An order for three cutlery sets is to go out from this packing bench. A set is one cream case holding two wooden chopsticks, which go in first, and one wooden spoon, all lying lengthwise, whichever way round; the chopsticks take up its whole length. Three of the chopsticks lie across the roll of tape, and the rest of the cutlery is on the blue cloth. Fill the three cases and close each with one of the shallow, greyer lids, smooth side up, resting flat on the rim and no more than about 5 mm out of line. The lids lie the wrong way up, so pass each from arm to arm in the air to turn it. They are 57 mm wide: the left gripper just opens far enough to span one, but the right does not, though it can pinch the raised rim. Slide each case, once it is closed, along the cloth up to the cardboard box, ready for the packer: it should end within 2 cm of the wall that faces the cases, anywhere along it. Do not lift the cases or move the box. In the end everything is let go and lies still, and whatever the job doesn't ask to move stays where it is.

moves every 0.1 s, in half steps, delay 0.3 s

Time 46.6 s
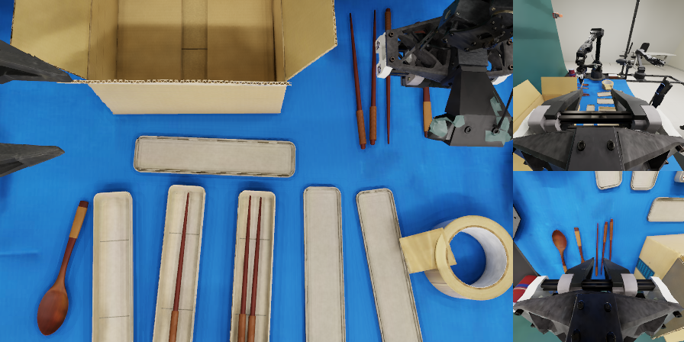C578 R556649314490599501401490503015 L457597278600503493493493400061

R495516528
R495514526
R495514524
R495514524
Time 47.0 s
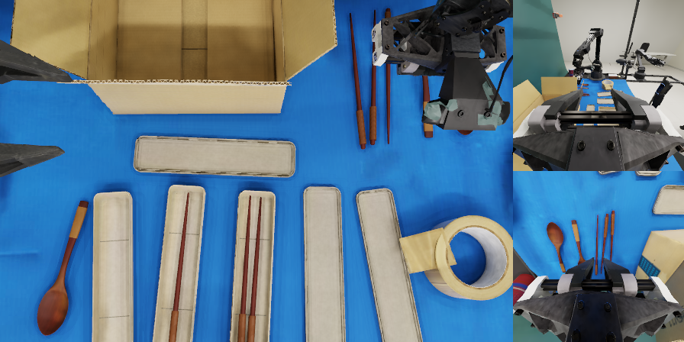C578 R556652318490599501401490503015 L457597278600503493493493400061

R497514524
R498512520
R496508516
R497506510
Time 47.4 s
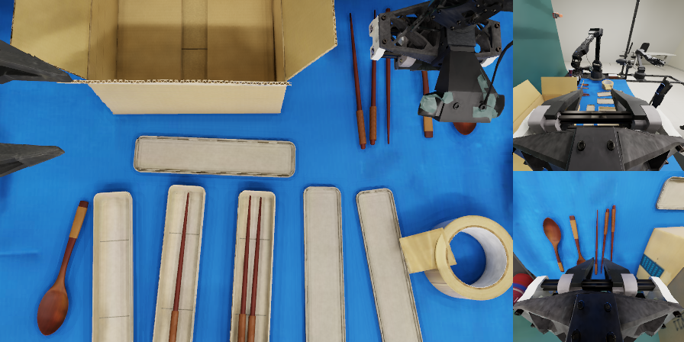C578 R556654320490599501401490503015 L457597278600503493493493400061

R497504510
R495504509
R497504510
R499504506
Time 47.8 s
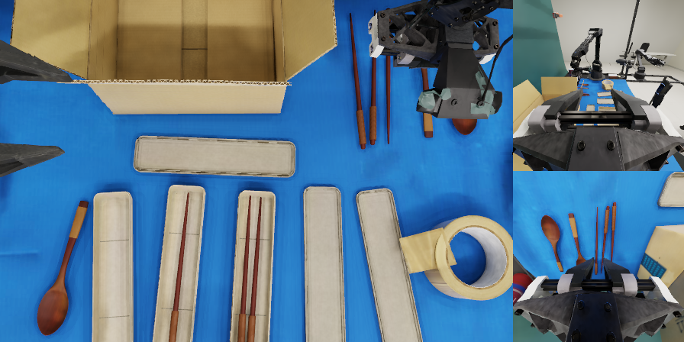C578 R556654321490599501401490503015 L457597278600503493493493400061

R499502506
hold
hold
hold
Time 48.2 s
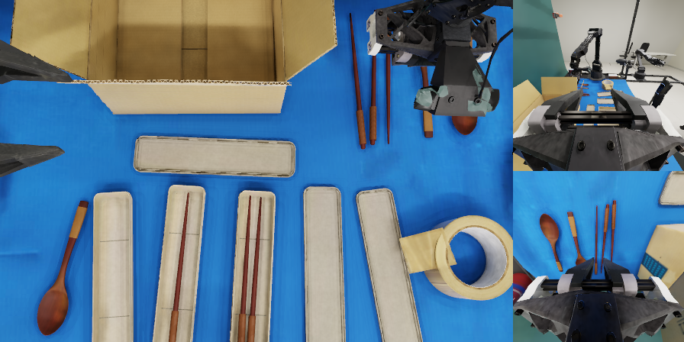C578 R555655322490600501401490504015 L457597278600503493493493400061

hold
R500530502498502496500
R500560504497506492500
R502572504495508489500
R504560500495508491500
R504548500495504493500
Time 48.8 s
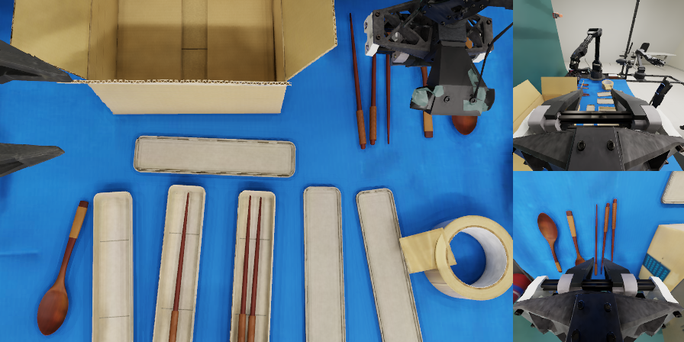C578 R555659323492600500400492504015 L457597278600503493493493400061

R504542498497504494500
R502538498497502494500
R502524498
R500510500
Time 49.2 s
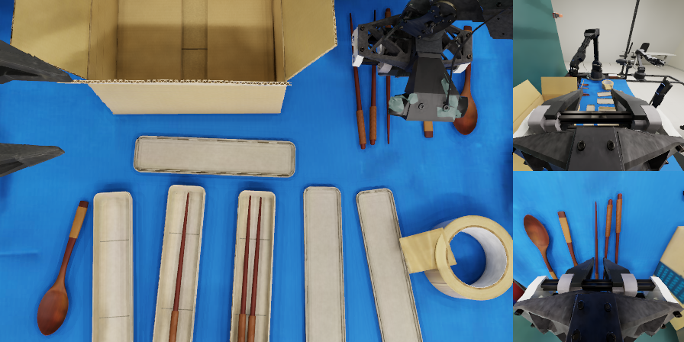C578 R555669323497600498400497507015 L457597278600503493493493400061

hold
R504504496
R502502496500502500485
R502504496500502500485
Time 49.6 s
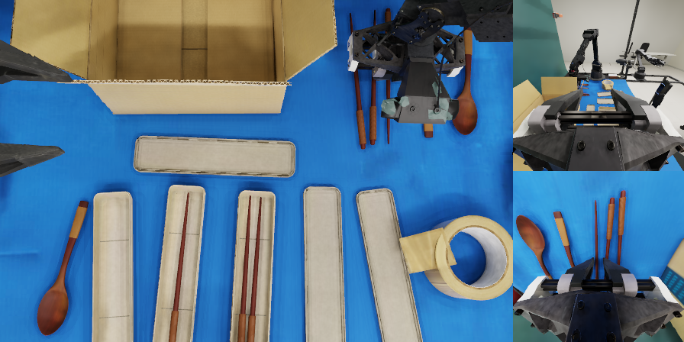C578 R555671324498600497400499507015 L457597278600503493493493400061

R504504498500502500495
R504504496
R504504496
R507504495
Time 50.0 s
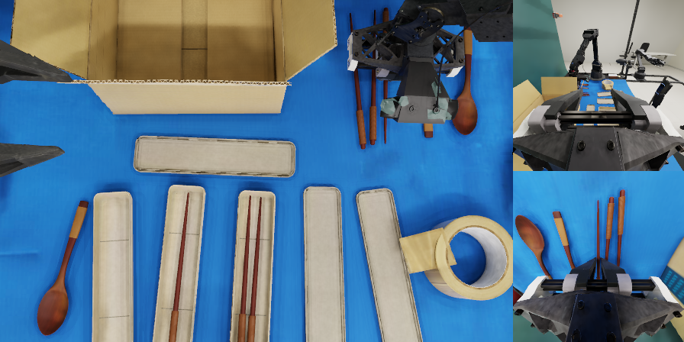C578 R555671324498600497400498508005 L457597278600503493493493400061

R504502496
R507504495
R507458495
R505412494
R501406470
R496426445
R496450431502498504497
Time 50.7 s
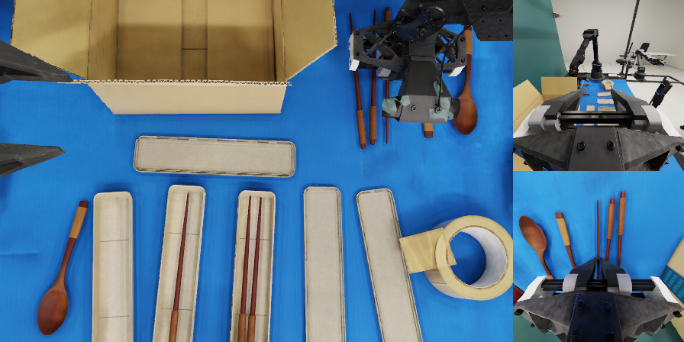C578 R556666323499600496400500508005 L457597278600503493493493400061

R499470419
R504486414
R507494408498498502497
R507498436
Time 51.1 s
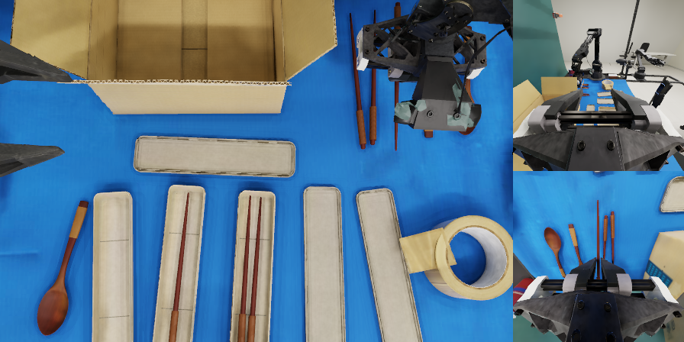C578 R554656314497600498400497509005 L457597278600503493493493400061

R499498437
R490498430
R484498414500498502497
R491498439
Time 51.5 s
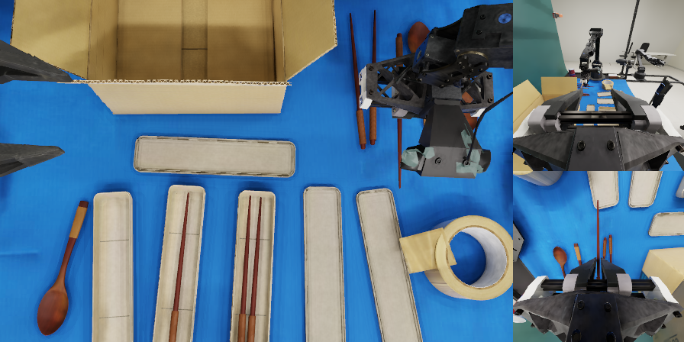C578 R554655303496600497400496509005 L457597278600503493493493400061

R477496451
R461498453
R445496439498498502497
R461496455
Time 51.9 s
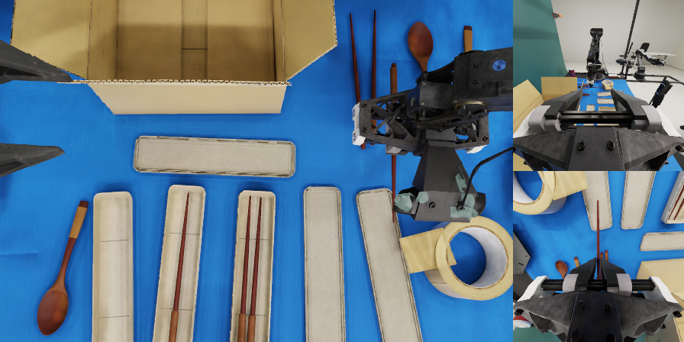C578 R551655291495600497400496509005 L457597278600503493493493400061

R456496463
R442496463500502502497
R429496454
R452496464
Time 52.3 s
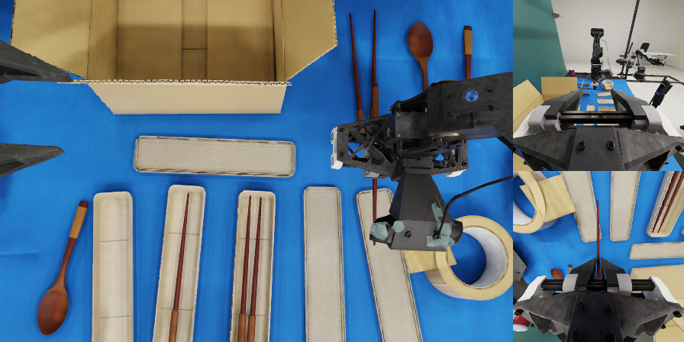C578 R543655284495600496400495508004 L457597278600503493493493400061

R452496466500498504497
R440494465
R426494457
R450492466
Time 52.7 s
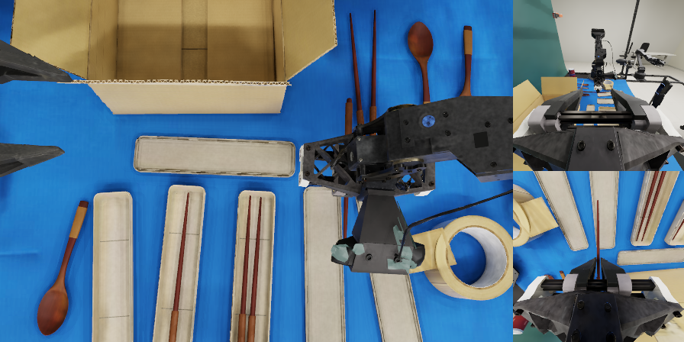C578 R533656279494600497401495509004 L457597278600503493493493400061

R450492466
R440490463500500504497
R427490453
R450490466
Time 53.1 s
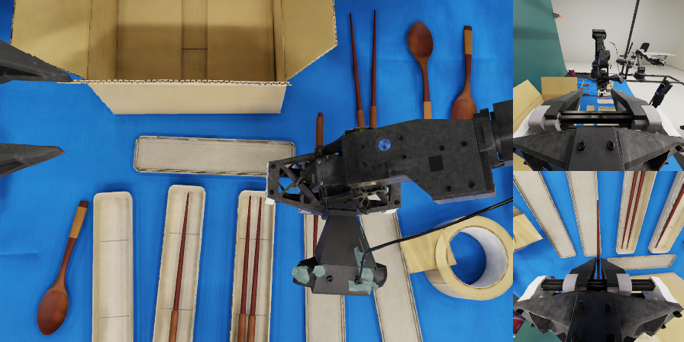C578 R523656273494600496401494509004 L457597278600503493493493400061

R450490466497498506497
R438486463497500506497
R427488453
R450486462
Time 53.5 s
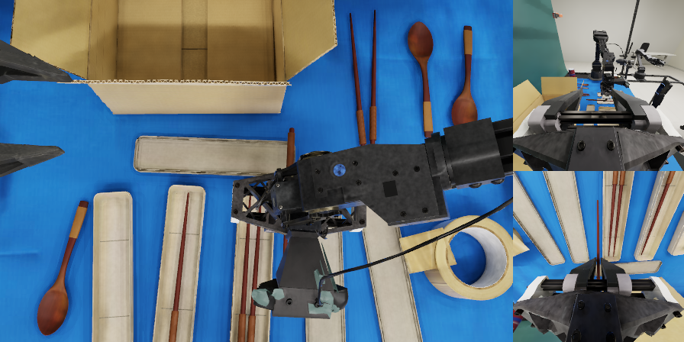C578 R513657268493600496401493509004 L457597278600503493493493400061

R448484460
R438484459499500506497
R427484451499500508497
R450480462499498506497
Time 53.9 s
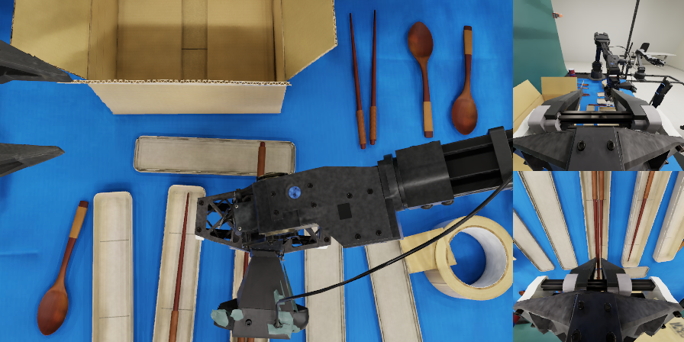C578 R503657263493600496401493509004 L457597278600503493493493400061

R448478462
R440480461497500506497
R437480456497500506497
R448476462497500506497
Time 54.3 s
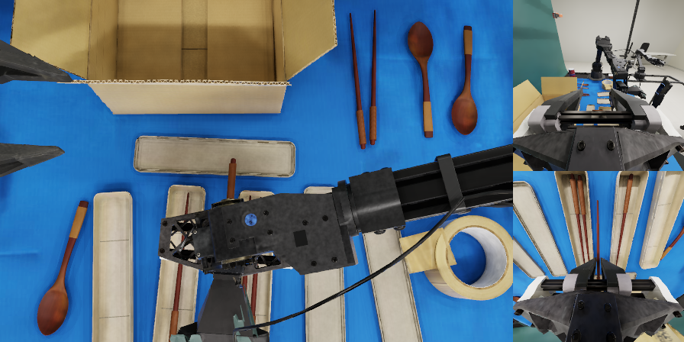C578 R493658257492600496401492509004 L457597278600503493493493400061

R459484467499500506497
R467490470499500506497
R471492474497500506497
R474486477497500506497
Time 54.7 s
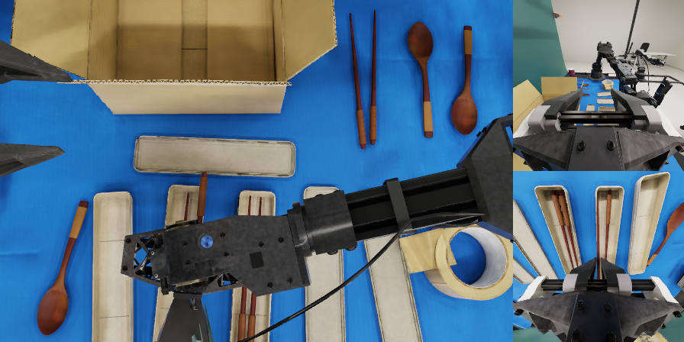C578 R483659253491600496401492510004 L457597278600503493493493400061

R478484479497498508497
R482482478497498506497
R482480478497500506497
R482480478497500506497
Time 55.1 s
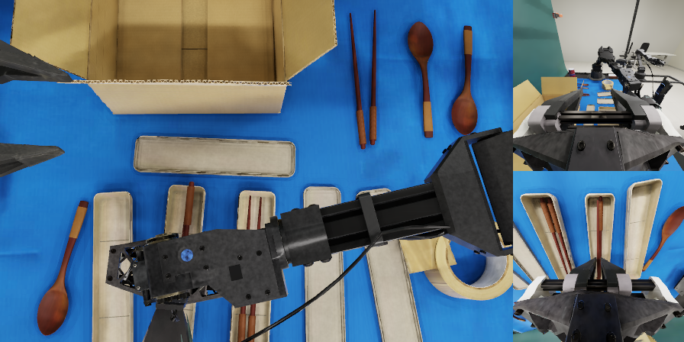C578 R479662251491600496401491510004 L457597278600503493493493400061

R484482478497498506497
R486478482497498506497
R492476483
R496472483497498506497
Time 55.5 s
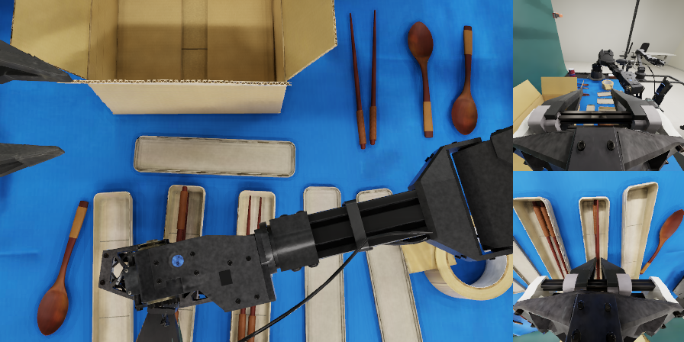C578 R477664249491599496401491510004 L457597278600503493493493400061

R495470487497500506497
R495470487499500506497
R497468488
R495470489499498506497
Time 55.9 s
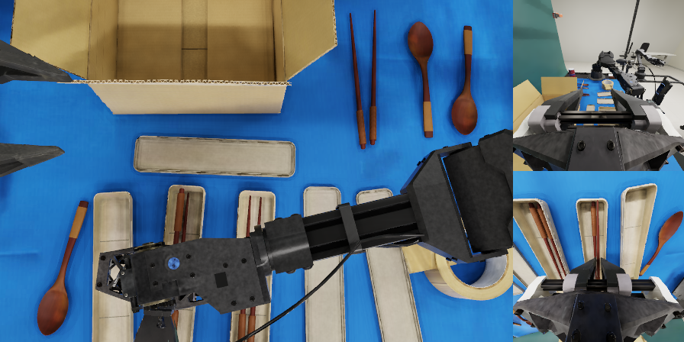C578 R476665249491599496401491510004 L457597278600503493493493400061

R497474492
R494474497
R496480500
R498488500
R498492500
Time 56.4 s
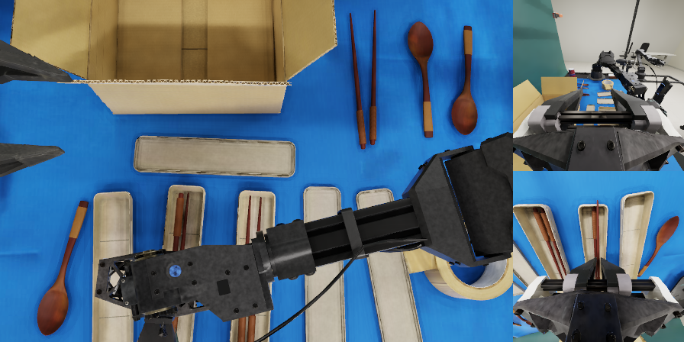C578 R476663247489599495401490509004 L457597278600503493493493400061

hold
hold
hold
R502518502500500498497
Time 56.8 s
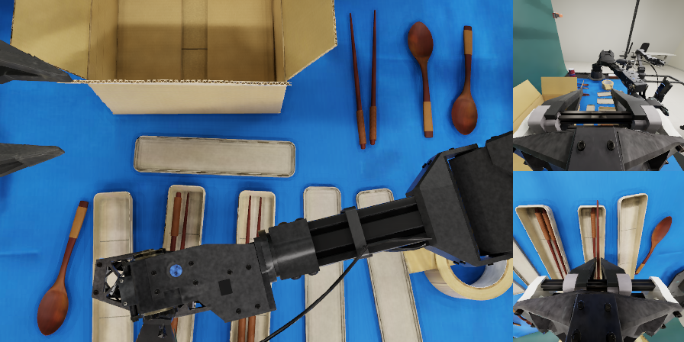C578 R476661247488599495401489509004 L457597278600503493493493400061

R501536506500500496497
R503540506499500494497
R505546509501500492497
R506544519501500490497
R507538527501500490497
R507534525501500490497
R506532521501500492497
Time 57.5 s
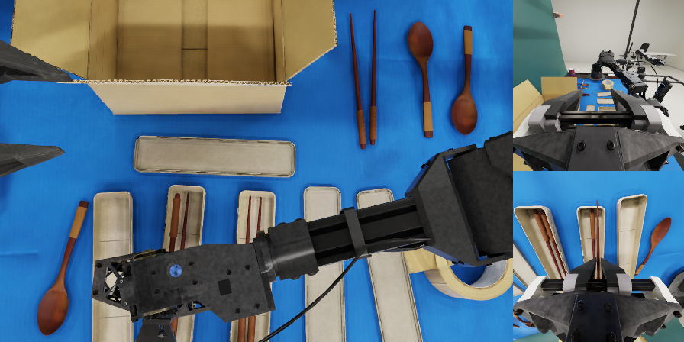C578 R476663247488599495401489509004 L457597278600503493493493400061

R505542513505500494497
R505552507507500495497
R507550507507500493497
R512548501505500493497
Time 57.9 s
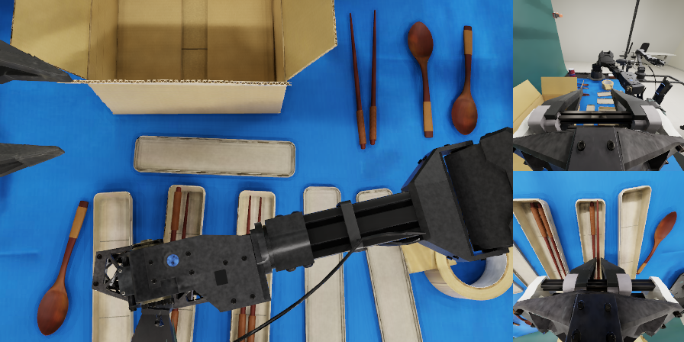C578 R476663250489599495401490509004 L457597278600503493493493400061

R511542495503500492497
R511538489503500494497
R511536491503500494497
R511534495503500494497
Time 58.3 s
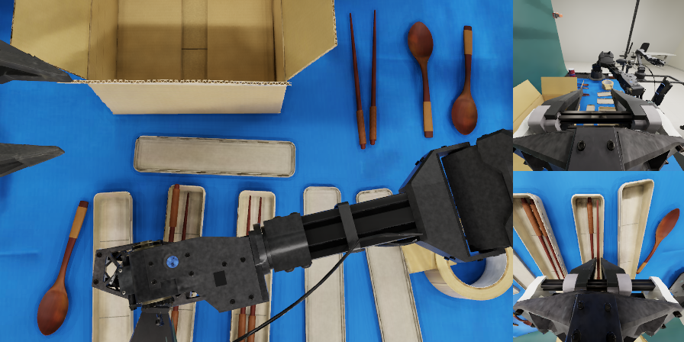C578 R475665250488599497401489509004 L457597278600503493493493400061

R512538499501498492514
R512536501501500492507
R512536501501500492500
R512538503501500492500
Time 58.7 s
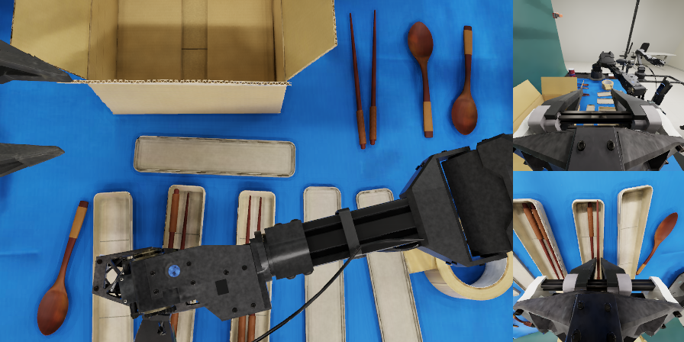C578 R475665249488599498401488509007 L457597278600503493493493400061

R510532503501500492500
R508522501
R504512504
hold
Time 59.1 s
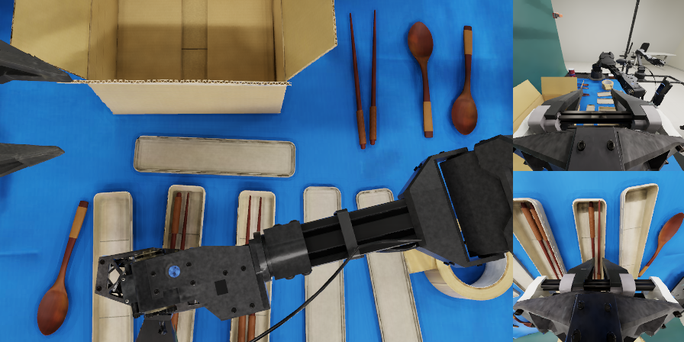C578 R476668249490599498401490509011 L457597278600503493493493400061

hold
R498470502500500504500
R496440502499500506500
R519414508499500508505
R538394516499500510505
R556410525499500510500
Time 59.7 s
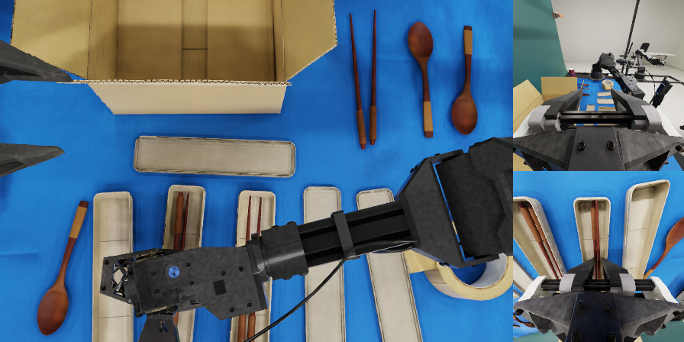C578 R477669249492600498401492509011 L457597278600503493493493400061

R567442530499500506500
R575466531
R553474526
R553476526
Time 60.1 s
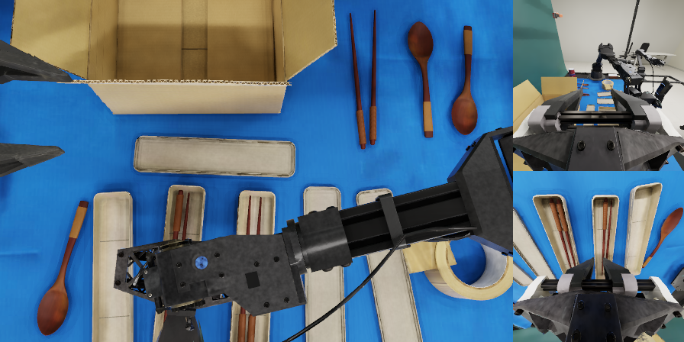C578 R486657251490599498401490509015 L457597278600503493493493400061

R565480528
R575476531
R554478524
R554482524
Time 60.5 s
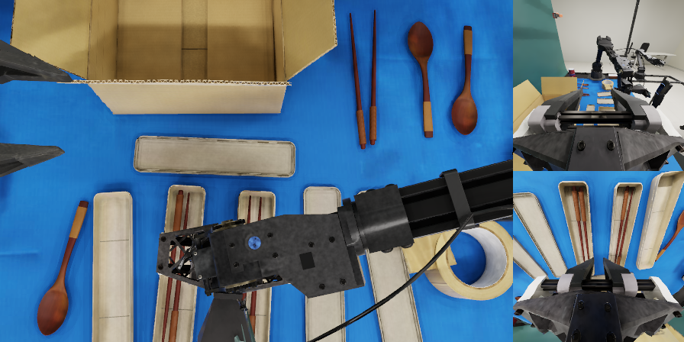C578 R498655256490599498401490509015 L457597278600503493493493400061

R565484528
R575484531
R554486524
R556488525
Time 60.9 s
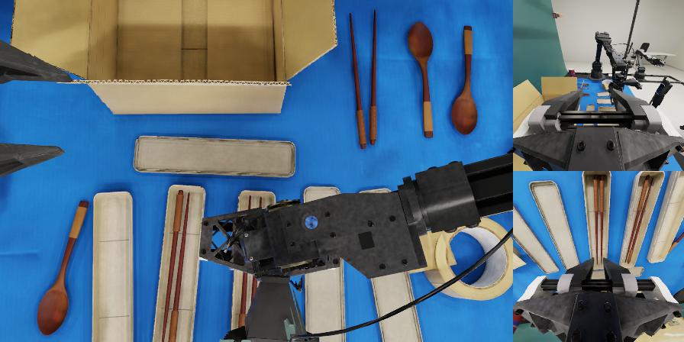C578 R509653259489599498401490509015 L457597278600503493493493400061

R567492528
R577490531
R556492523
R558494523
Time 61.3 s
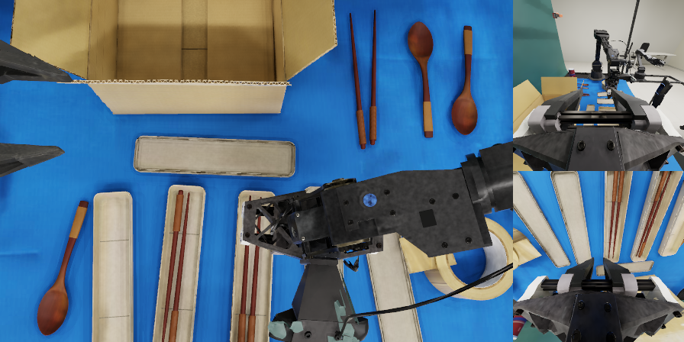C578 R520651263489599498401489509015 L457597278600503493493493400061

R566496526
R577494533
R558498525
R552500534
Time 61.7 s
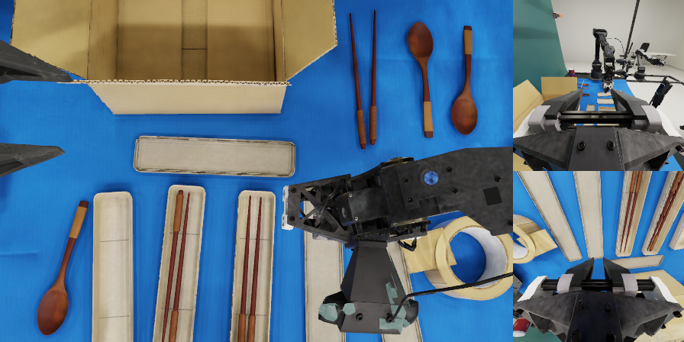C578 R531649267488599497401488509015 L457597278600503493493493400061

R555502547
R564502558
R545504543
R532508550
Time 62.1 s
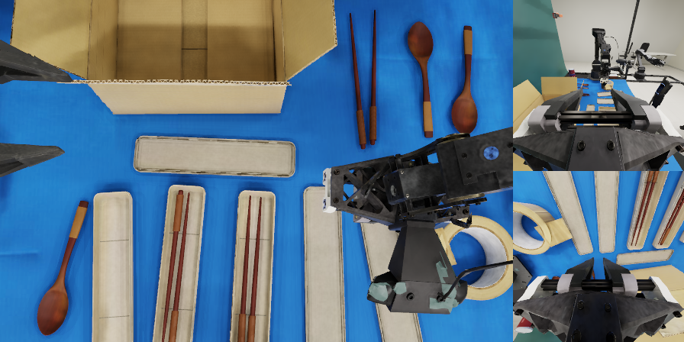C578 R541647273487599497401488508015 L457597278600503493493493400061

R527512563502500496500
R527512580
R521514561502504496500
R515514560
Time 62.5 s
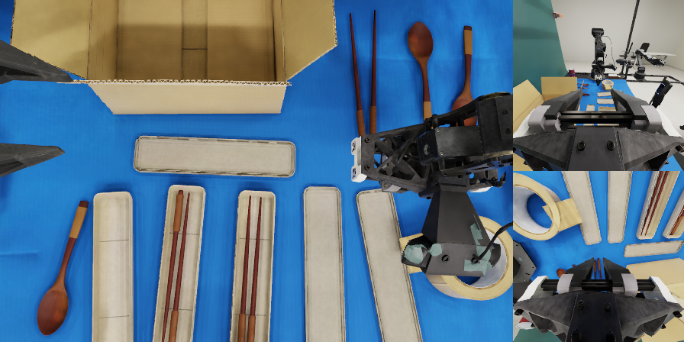C578 R547647282487599498401487508015 L457597278600503493493493400061

R511514566502500496500
R512516584503502494500
R509516563501502494500
R505516561
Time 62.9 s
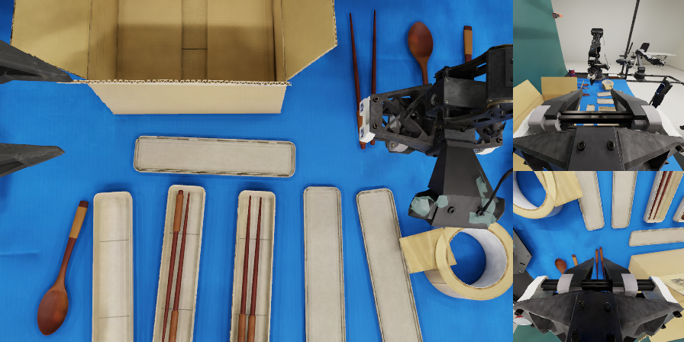C578 R549647294487599499401487508015 L457597278600503493493493400061

R500514566500498496500
R499512578
R498510566502504496500
R494516550
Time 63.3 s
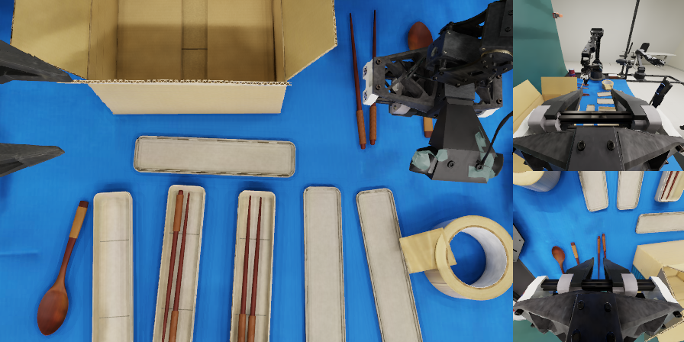C578 R551649305489599500401489508015 L457597278600503493493493400061

R491520539
R489520539
R490518535
R491518529
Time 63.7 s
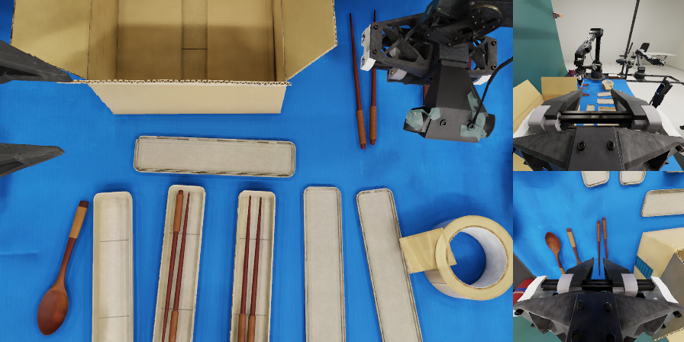C578 R551650314490599501401489509015 L457597278600503493493493400061

R491516523
R492514521
R494514519
R492512519
